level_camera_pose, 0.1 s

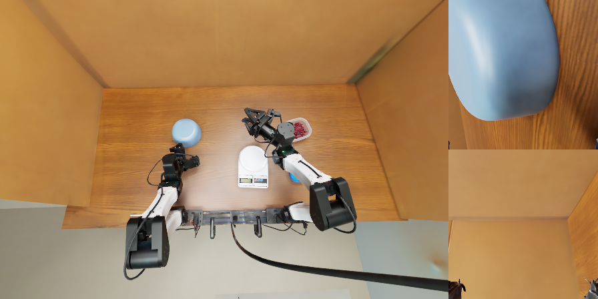R 92 646 376, -73 3 68, 1 100 -4, 70. L -222 825 272, -3 57 82, 2 82 -57, 86. Camera 898, 0 95 33, 100 1 0
R523662344427503568501600496070 L444706318497557582502582443086

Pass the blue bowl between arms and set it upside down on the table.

L444700319497555584502584446086
